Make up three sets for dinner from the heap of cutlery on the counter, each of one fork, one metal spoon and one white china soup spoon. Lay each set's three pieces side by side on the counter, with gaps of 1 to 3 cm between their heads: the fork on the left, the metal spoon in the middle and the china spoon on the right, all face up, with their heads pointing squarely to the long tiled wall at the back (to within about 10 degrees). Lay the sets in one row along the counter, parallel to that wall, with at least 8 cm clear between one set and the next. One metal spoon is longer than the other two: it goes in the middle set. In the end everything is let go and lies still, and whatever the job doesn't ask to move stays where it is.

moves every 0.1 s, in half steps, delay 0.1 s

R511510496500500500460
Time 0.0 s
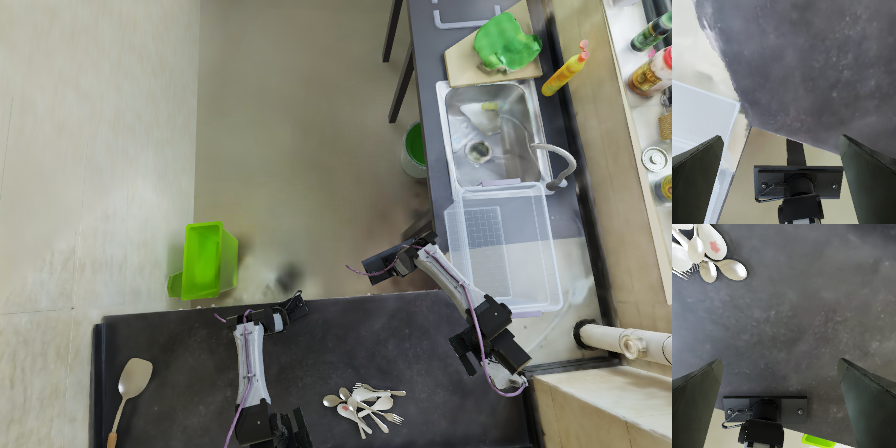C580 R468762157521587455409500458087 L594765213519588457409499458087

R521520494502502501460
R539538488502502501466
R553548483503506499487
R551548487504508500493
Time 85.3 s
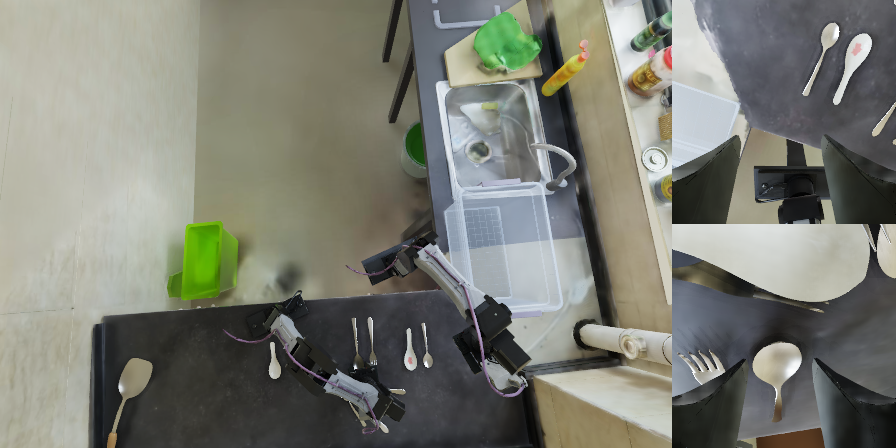C580 R520835182486599503402486487048 L594765212519588456409499459060

R496422500490502484500 L440534464500548500500
R498408499487502480500 L435532464500552500500
R490406502489500481500 L433534463500554500500
R486412502490498484500 L432536465499554502500
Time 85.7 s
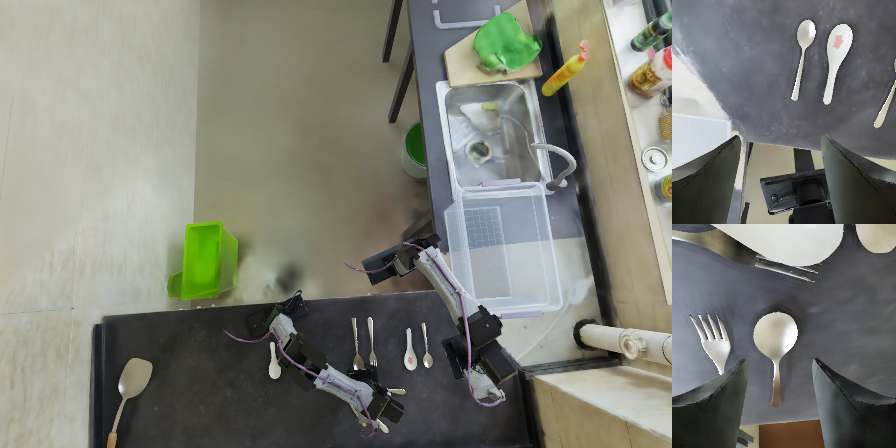C580 R520826182493600498401493488048 L586771205509589454402499480060

R461428499491494487500 L432536465497554501500
R437438492492490489500 L432534465497556501500
R445456489495492493500 L451522478497540501500
R440466486496488494500 L458520482499536502500
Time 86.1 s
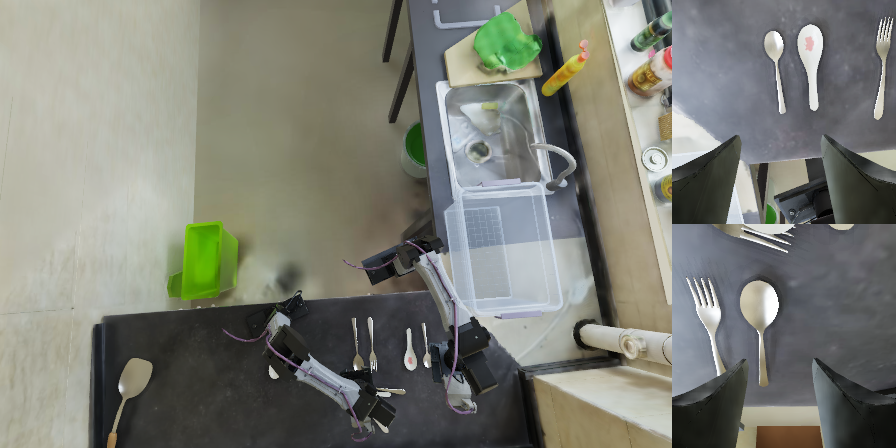C580 R515817182499600494401498486048 L576777199497588453400499506060

R428478487497484496500 L459524478499534502500
R411478486497480496500 L453530473501538503500
R441474489495484496500 L465528481504528502500
R443474488495482493500 L465530481504530502500
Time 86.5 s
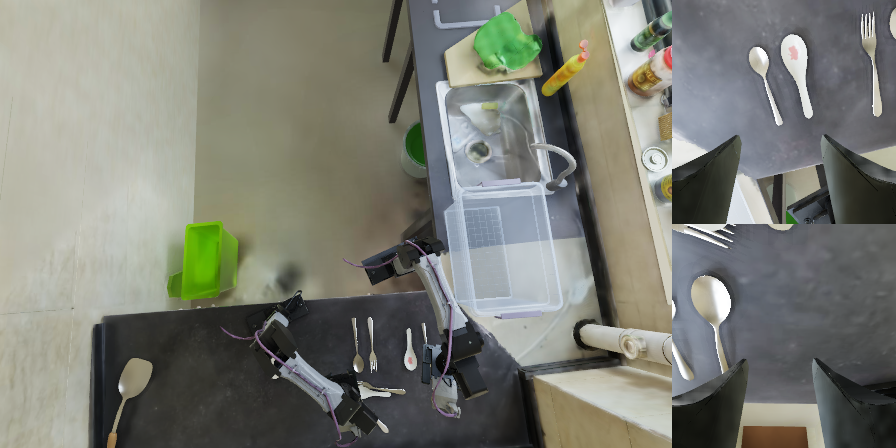C580 R503815180499600494402498480048 L571779196490588453402500521060

R435478488495480493500 L462530477502532501500
R417478482495480493500 L453534473501536503500
R444478486495482491500 L464530483503528504500
R448478488495480491500 L464532483503530504500
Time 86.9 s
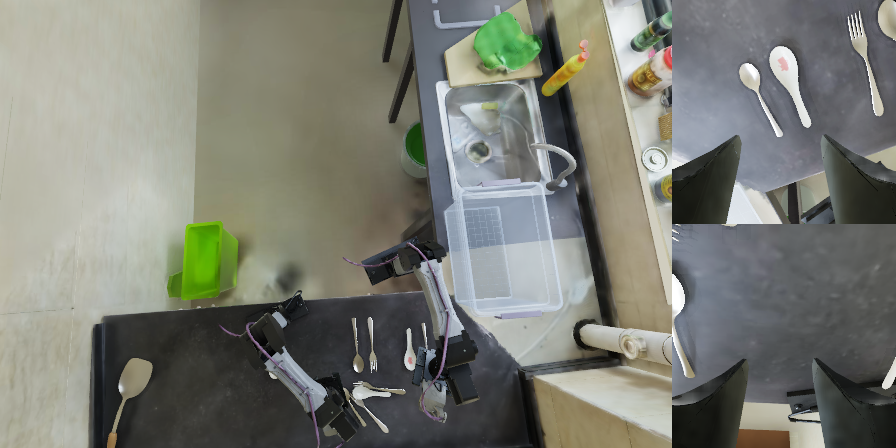C580 R491813177500600492404498474048 L566782193484588455406500534060

R439482488497478492500 L461532479503532504500
R423480485495478491500 L452536475503538504500
R447480490495480491500 L461530483503530504500
R448482493495478491500 L462530482503530504500
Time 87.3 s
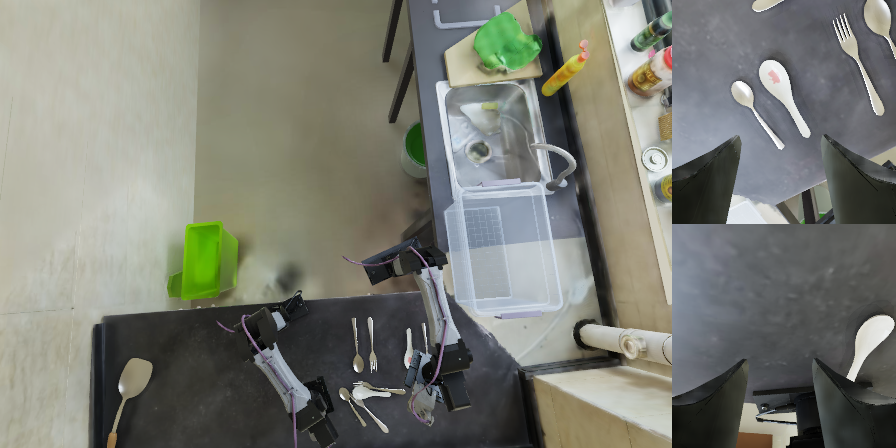C580 R480812174501600490406498467048 L562785190478588458412500547060

R441484494497476492500 L459530480503532504500
R423482489497476492500 L450534474503536504500
R448482493497480492500 L461526479501528503500
R448482497497476492500 L462522477498530504500
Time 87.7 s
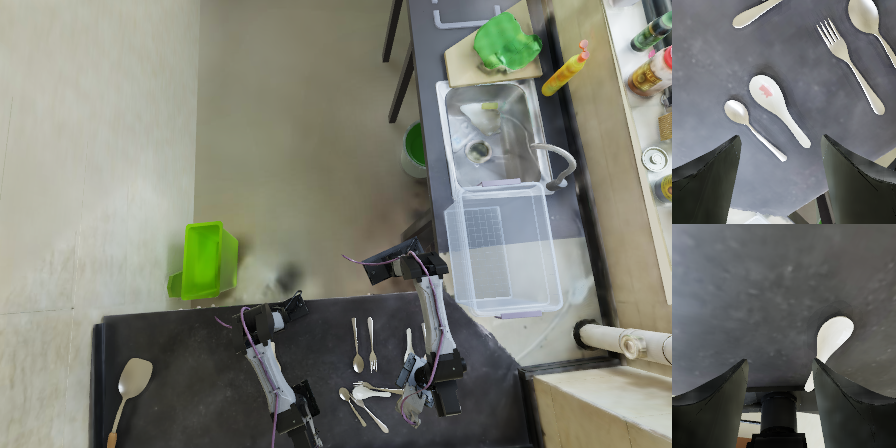C580 R469810171503599489408499460048 L557790187472589463419498558060

R441484498497476492500 L457522475498534504500
R433482496497476492500 L451526472498538504500
R444482495497476492500 L444528464498544504500
R457484497497478492500 L439526455494550504500
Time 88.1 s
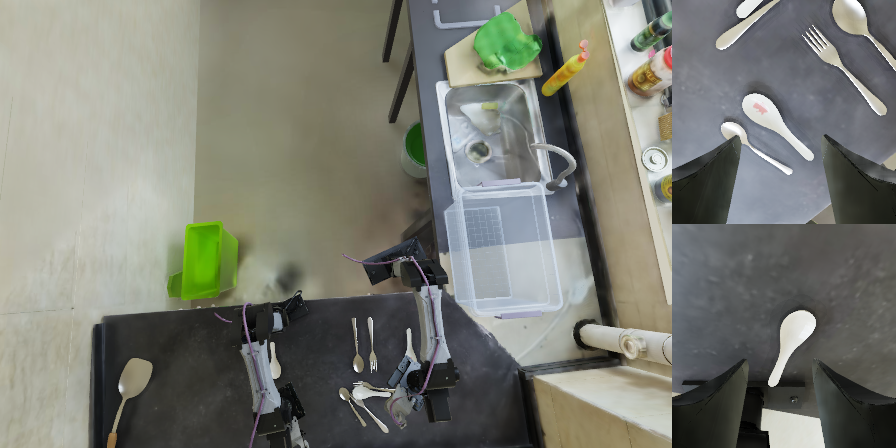C580 R458809170505599489411499454048 L551794184466589470428497569060

R479484498497482492500 L433526450493554505500
R496484500497488492500 L430526451493556505500
R507484499495492491500 L429526450493558505500
R507484499495496491500 L429526454495558506500
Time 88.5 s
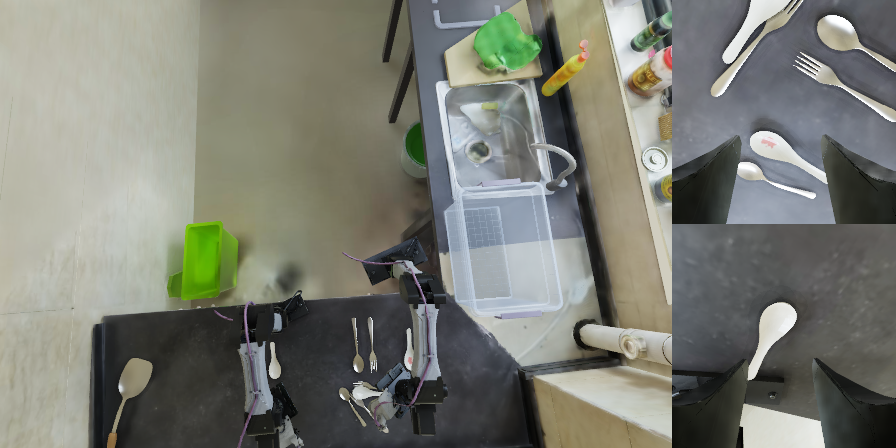C580 R453809170506599490415500447048 L543800178459589479447496585060

R507484499495498491500 L429528454495558506500
R507484499497500492500 L429528454494558508500
R505484498496500494500 L431528455494556508500
R504486495495500496500 L435524460494552508500
